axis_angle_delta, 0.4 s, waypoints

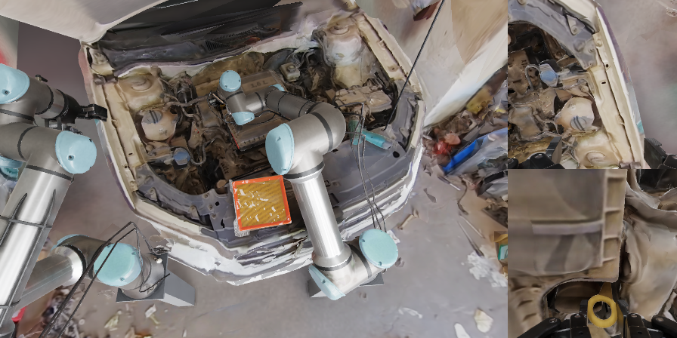R 738 94 95, 49 19 -85, -36 93 0, 34. L 380 456 416, 47 2 -88, -4 100 0, 87. Camera -192 -3 1046, 51 -3 -86, -6 -100 0

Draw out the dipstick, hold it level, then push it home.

right position: 0.1 0.0 0.1; rotation: 0.00 -1.00 0.02 0.5; gripper: 0.0
left position: 0.0 0.0 0.0; gripper: 8.7
